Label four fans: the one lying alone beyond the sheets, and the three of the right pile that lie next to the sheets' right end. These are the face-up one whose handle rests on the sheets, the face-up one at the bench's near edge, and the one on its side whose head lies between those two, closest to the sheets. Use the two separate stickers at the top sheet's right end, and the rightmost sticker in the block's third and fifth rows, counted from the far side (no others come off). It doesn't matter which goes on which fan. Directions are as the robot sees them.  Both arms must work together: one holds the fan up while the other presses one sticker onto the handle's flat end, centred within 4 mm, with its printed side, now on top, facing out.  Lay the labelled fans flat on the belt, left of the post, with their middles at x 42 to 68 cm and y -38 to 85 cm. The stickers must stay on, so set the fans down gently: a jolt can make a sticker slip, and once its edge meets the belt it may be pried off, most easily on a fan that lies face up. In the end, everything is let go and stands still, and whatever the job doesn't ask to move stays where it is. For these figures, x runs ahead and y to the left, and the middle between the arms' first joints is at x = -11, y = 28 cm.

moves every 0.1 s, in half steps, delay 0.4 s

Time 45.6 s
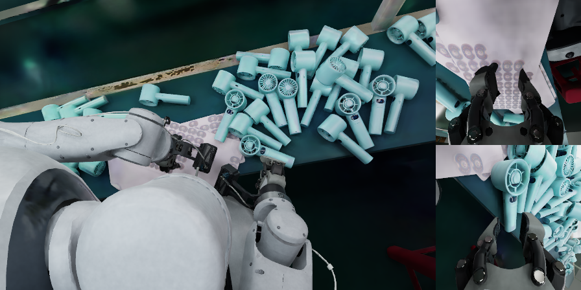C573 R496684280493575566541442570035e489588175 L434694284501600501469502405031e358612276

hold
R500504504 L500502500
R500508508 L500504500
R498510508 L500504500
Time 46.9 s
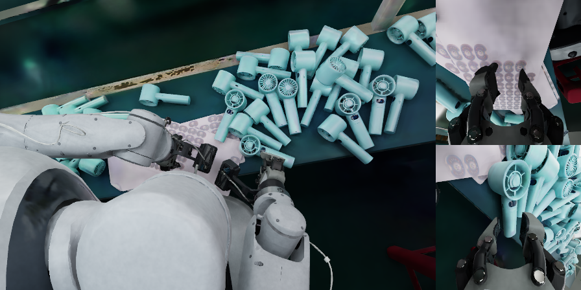C573 R496688283494575566542442570035e488593177 L434695285501600502468502405031e360607280

R498510508 L498506502
R498510508 L498506500
R496508508 L500506500
R498510508 L500506500
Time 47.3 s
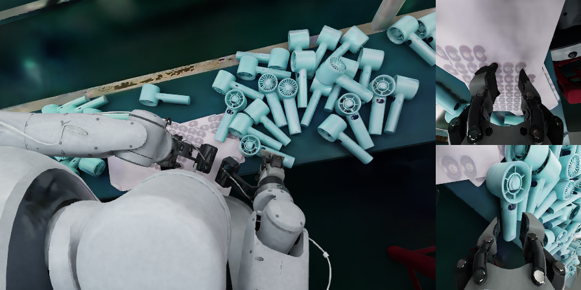C573 R495689284494575566543442570035e489596178 L433696285501600502468502405031e360606280

R498512508 L500506498
R498510508 L500506496
R498510508 L500506498e506494504
R498510508 L500506498e508494504
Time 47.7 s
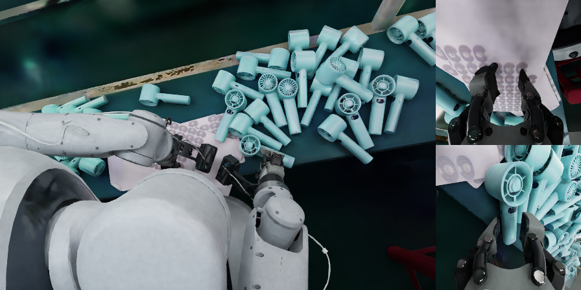C573 R496691286494575566543442570035e489598179 L433697285500600503468503405031e361606280

R498510506 L498504502
R498508506
R500508506 L500504500
R498506504 L500506500
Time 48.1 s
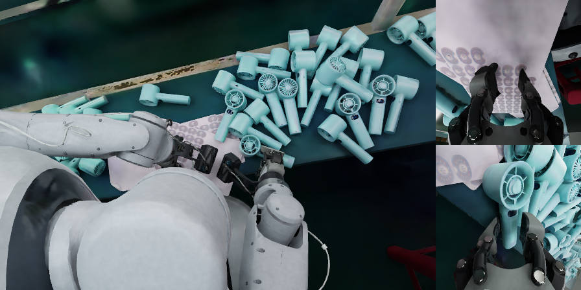C573 R496693288494575566543442570035e490600180 L433698285501600502468502405031e361605281

R498504502 L500506500
L500506498
L500506498
R500500500 L500500500
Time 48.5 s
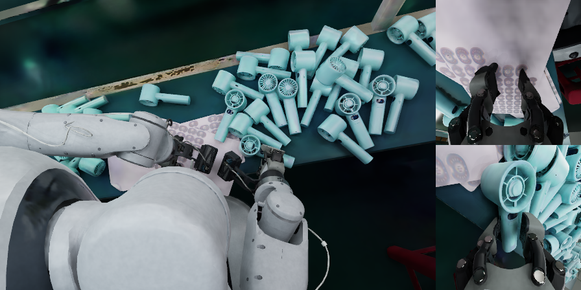C573 R496694288494575566543442570035e490601181 L433698285500600502468502405031e361605281

hold
hold
hold
L500500498
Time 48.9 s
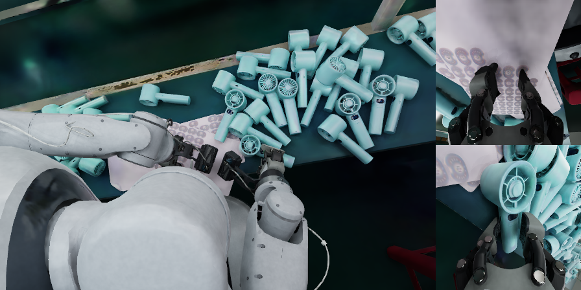C573 R496694289494575566543442570035e490602182 L433699285500600503468503405031e362605281

hold
L500502498
L500504498
L500506498
L500506498
L500500500
hold
L500498500
hold
R500500500500500500476 L500500500500500500485
R500500500500500500476 L498502500500500500485
R500500500500500500481 L498504502500500500490
R500500500500500500481 L498504502
R500500500500500500481
hold
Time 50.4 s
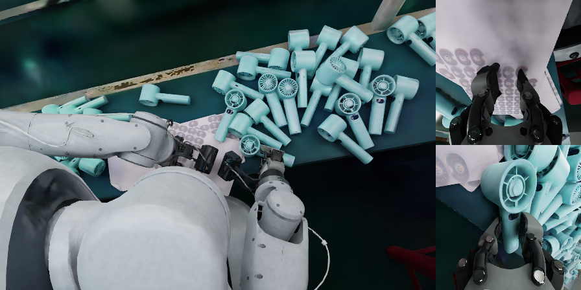C573 R496694289493575566542442570030e490602182 L433699285500600502468502405022e362605281

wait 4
R500490500 L498494500
R500478500 L500486500
R500454500 L500472502502498494500
R500438498 L502460506506498488500
R500426500504504508490 L500454514509496482500
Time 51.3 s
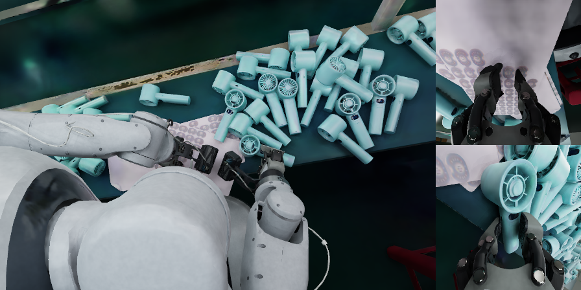C573 R496694289493575566542443570030e490601181 L433699285501600502468502405018e361605281

R500422498505506516490 L503452516511494478500
R492424508507510526490 L499452522513492474500
R485426521509512532490 L499452526513490472500
R479440539511512532490 L497456528511490474500
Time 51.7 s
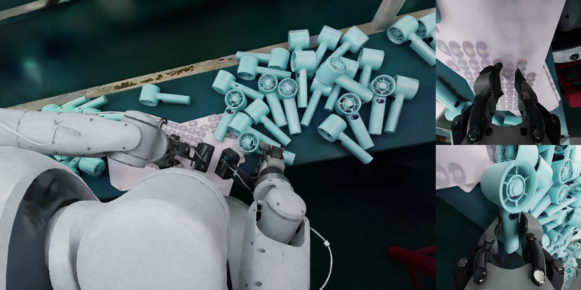C573 R495685289492575566543443570030e490597179 L433694286506600505470507405018e356604282

R476452549509512530490 L499460526511492476500
R480466545509508522490 L499470520507494484500
R476470551507506524490e503536518 L499472520507494484500
R470474555505506530490e507548526 L501466528509492478500
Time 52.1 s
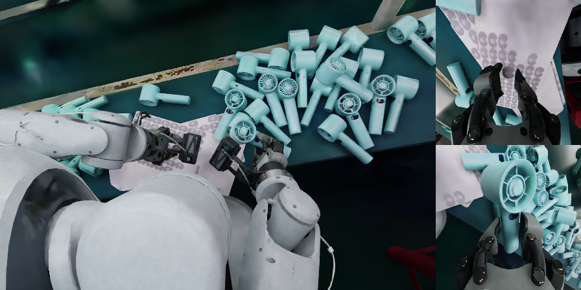C573 R493671292483569571558449564030e487593177 L433685291523596515478520404018e344601283

R476476551505504522490 L499472522507492482500
R478478551505504524490 L497472522505492482500
R472474559505506530490 L501468526507492478500
R478478551505504524490 L497476522505492484500
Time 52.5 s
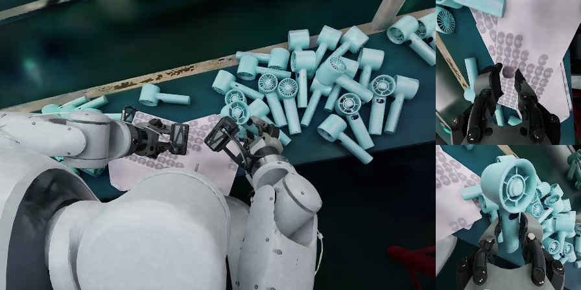C573 R487664302473561575572461557030e485601180 L433678296537590524488530405018e335600282

R476478553503504524490e523536533 L499476520505492484500e471512479
R470480559499504530490e533540543 L501468526507490478500e467514473
R474482549501500524490 L499476522505490482500
R474482549501500524490 L499476522505490482500
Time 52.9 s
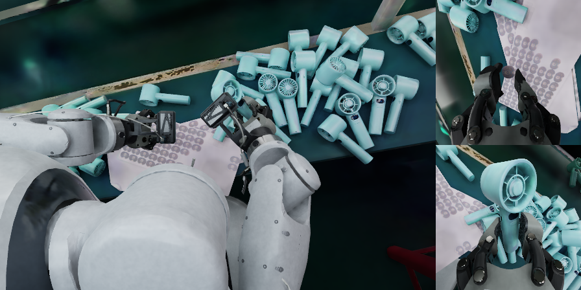C573 R483660311466554577579472554030e486609186 L433674301546584530497535406018e328600279

R468482557499502532490 L501470528507488478500
R474480549501502524490e521528539 L497478524505490484500
R476482549497500524490e528526545 L499478522505492484500
R470484555493500530490 L501470530507488478500
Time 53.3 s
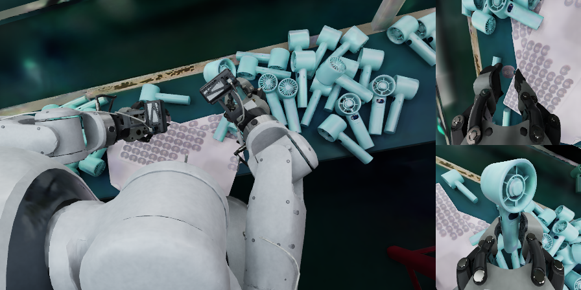C573 R478657321459548578584488552030e490617193 L433669306554576537508539408018e323601276

R478484549497500522490 L499478524503490484500
R476482549495500524490 L499478524503490484500
R470482557491500532490 L501470534507488478500
R478482545497500522490 L497482526505490484500
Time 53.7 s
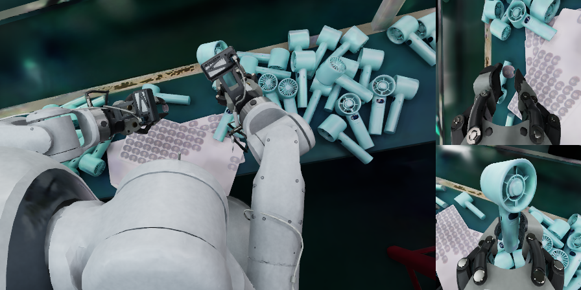C573 R472654330451541577586506551030e492623201 L433663312560566545520542411018e319602273

R478484545493500520490 L497482528505490484500
R472484555483500531490 L499472538507486478500
R468476565483500535490 L498470546507482476500
R470476563483502535490 L500472546507482474500e505530474
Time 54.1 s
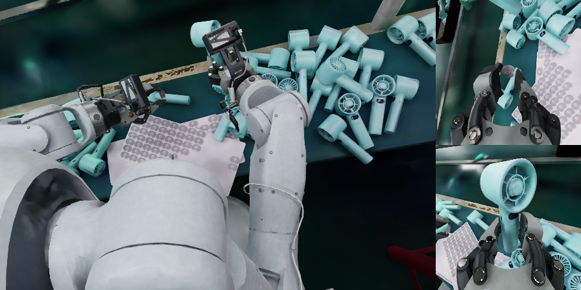C573 R467651341444534575583526550030e493630214 L433658318565555553533542416018e317604269

R472480557479502533490 L502472546509482474500e511534474
R474482553477502531490 L504474544507482474500
R476480549477502529490 L505478542507482476500
R478482545475502529490 L507480542507482476500
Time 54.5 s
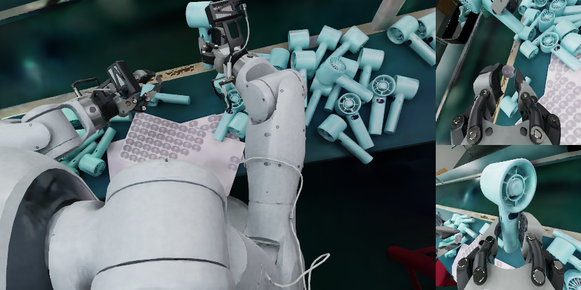C573 R461649351437530571574551544030e493634226 L433652327567540563549540422018e317607266

R479482541473504527490 L509486536507482476500
R481484537473506523490 L509490532507482476500
R485488523484504515490 L509498518503490484500
R487490518484504515490 L509500516504490486500
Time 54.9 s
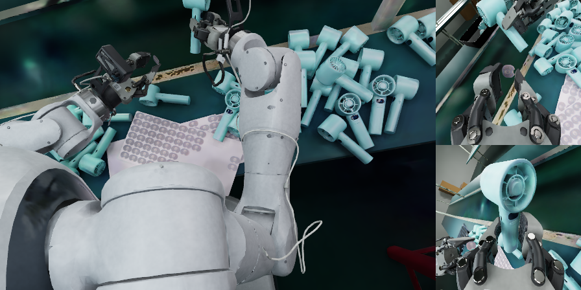C573 R457647359432529568563570533030e492636237 L433647335564525572563536431018e320612263

R489494516479504519490 L507496518505486484500
R489488516483504517490 L510500514503488484500
R490490514482506513490 L508502510504490486500
R490492512480508513490 L506502512504490488500
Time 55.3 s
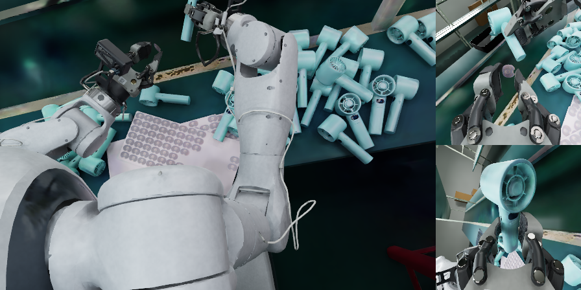C573 R454646365431531565554582518030e490637246 L435645341559513579574529440018e326618260

R488492512480506513490 L506502510504490488500
R488492510476506515490 L506500510502492490500e529518483
R490492510472508515490 L506502510500494494500
R492492508478508513490 L504500508
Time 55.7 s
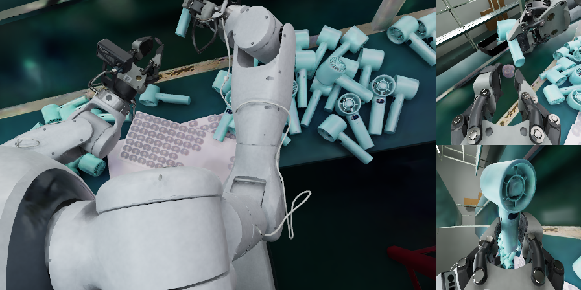C573 R453645368431534563545589501030e487637251 L436645344553503585582523448018e333622258

R492492506486504508490 L504500504
R494496502494502504490
R496496502
R496498500
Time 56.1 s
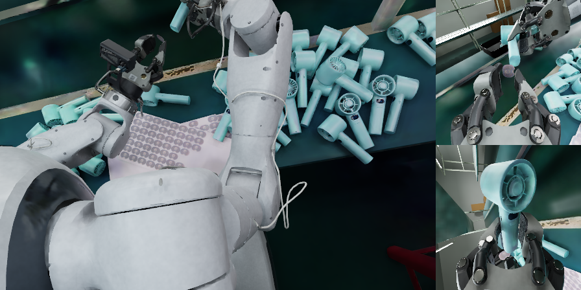C573 R452645369431539561537591484030e486637254 L437645346550500587585520451018e337624256

R496498500
R496498500
hold
hold
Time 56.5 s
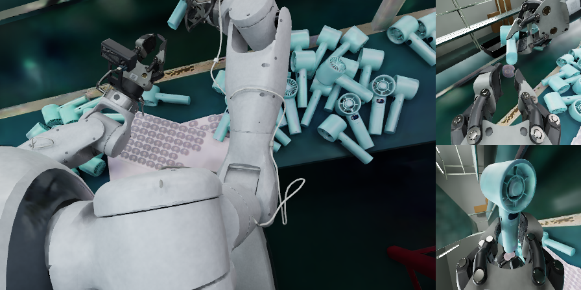C573 R451644370431540560535591479030e485636256 L438645346549499587585520452018e338625256

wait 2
L504500504
L508500508502502500500
L508500510
L506500512
L508498512504500500500
L508496510
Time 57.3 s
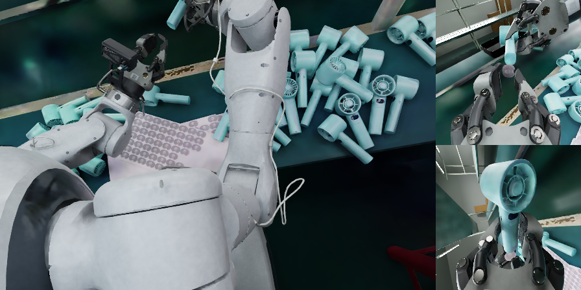C573 R451644370431540560535592479030e485637256 L439645347550499587585520451018e339625256

L506498510
L508496512502502502500
L508498512
L506498512
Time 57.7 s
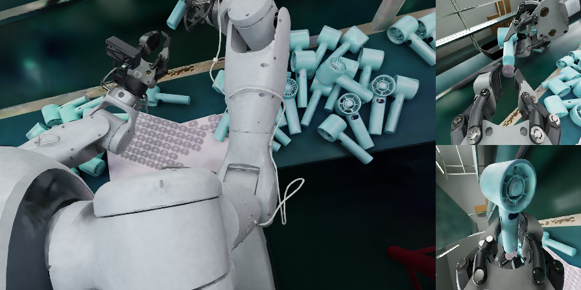C573 R451644370431540560535592479030e485637256 L440645348550498587585521452018e341625257

L506496514
L506496512
L504496510
L504498508
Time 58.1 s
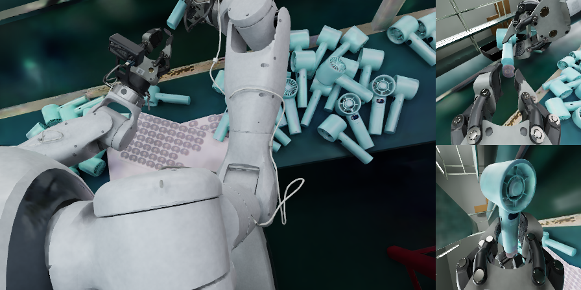C573 R451644370431540560535592479030e485637256 L441645350551497586585522451018e342624258

L502496510
L504496510
L504496510
L504498508
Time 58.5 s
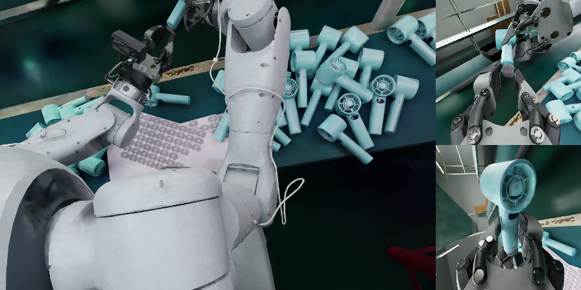C573 R451644370431540560535592479030e485637256 L442645352551497586584522451018e344624259

L504498508
L504498508
L504496510
R498500496 L500500500
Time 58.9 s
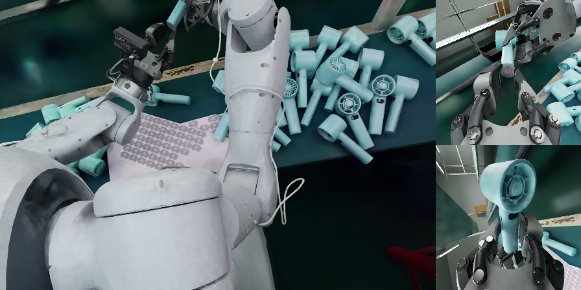C573 R451644370431540560535592479030e485637256 L443645353551497586584522451018e345624260

R496500496 L500500500
R496500496
R496502496
R496502496
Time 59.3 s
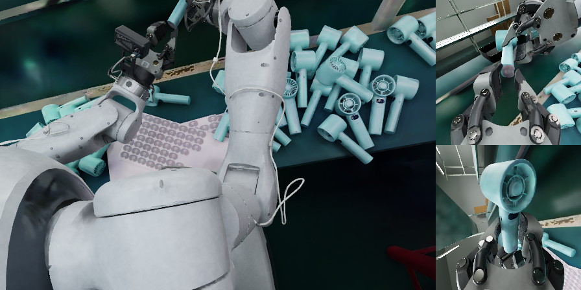C573 R452644370432540561535591479030e485637256 L444645354551497586584522451018e346624260

R498500498 L500500500500500500520
R498498500 L500500500500500500520
L498500502500500500514
L498500502
R504502502 L498500500
R504502502 L496500498
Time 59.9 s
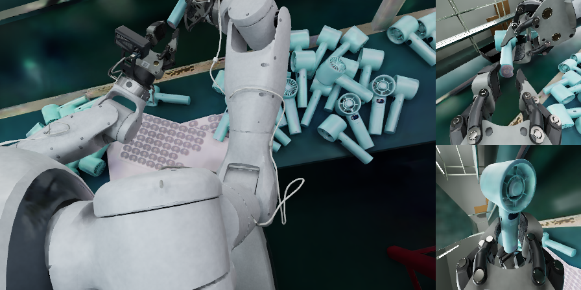C573 R451644370431539561534592480030e485636256 L444645354551497586584522451028e346624260

R504506506504500496490 L492500488
R502510508506496492490 L489500478
R500520514511490484490 L489506468496502506500
R501526518515484477490 L487508462494504512500
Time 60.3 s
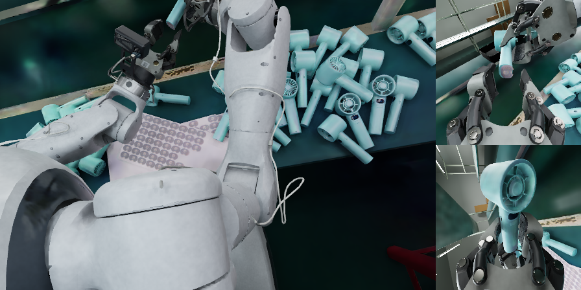C573 R451644370431539560534592480030e485636256 L444645354551497586584522451036e346624260

R501530520517482473490 L489504464495508516500
R501530522519480471490 L489502470493508518500
R499530524519480471490 L491502474493510520500
R501530524519480471490 L491502474493510520500
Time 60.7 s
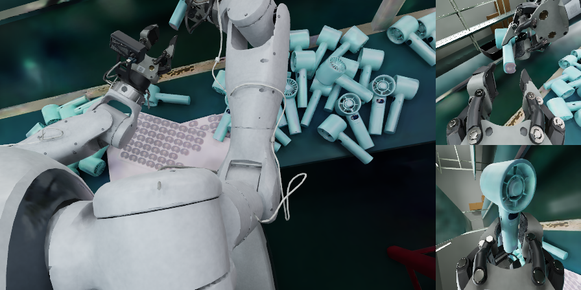C573 R451646372431541559542590487030e487636258 L441646350551500586584523451036e341624259

R501528522519480471490 L491506474493508520500
R503528522519482471490 L493508474493510520500
R501528522517480471490 L493512474491510520500
R501528520517480473490 L489512478491508520500e478486507
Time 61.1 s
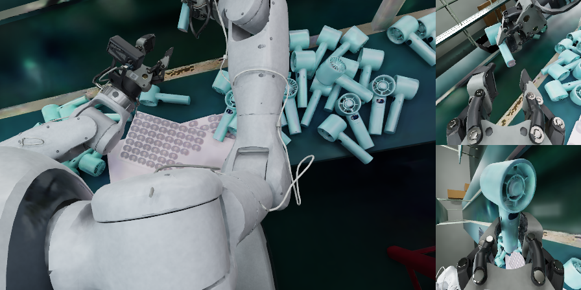C573 R451652376431547555560580506030e491633263 L438648345554512583577531445036e333620261

R501526522519480473490 L493512476493510520500e482488505
R503526520519480471490 L493512478493510518500
R501524520517480471490 L493514480491510518500
R501524520517480473490 L493518480491510520500
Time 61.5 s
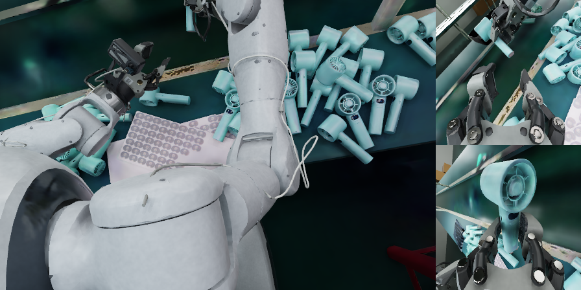C573 R451659381434554552573563528030e495630269 L435651339556528578568539437036e327616264

R501524520519478473490 L493518480491510520500
R503524518519478471490 L493520480491510520500
R503524518517480473490 L493520482491510520500
R501524516517480473490 L493522482491510518500
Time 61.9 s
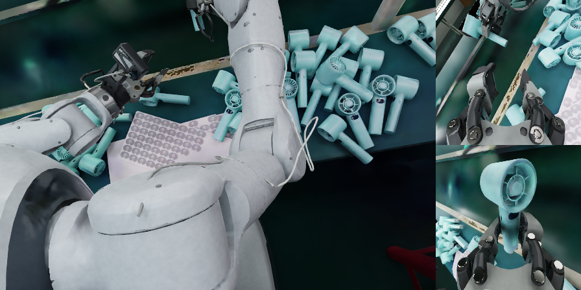C573 R450664385438560550578543546030e496627274 L433655336556541572557543431036e324613266

R501524516517478473490 L495522484491510518500
R501522516519478473490 L495524484491510520500
R503522516519480473490 L498522486491510518500
R502524512517478473490 L498524486491510518500
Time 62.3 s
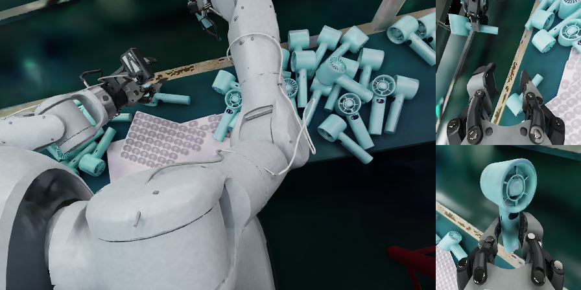C573 R451668388442565549576523560030e497625278 L432658333554553566547545425036e324610268

R500526510517478473490 L496526488491510520500
R502524512517478473490 L498526488491512518500
R500524510517478473490 L498526490491512518500e516498511
R502522510517478473490 L496528492489512518500
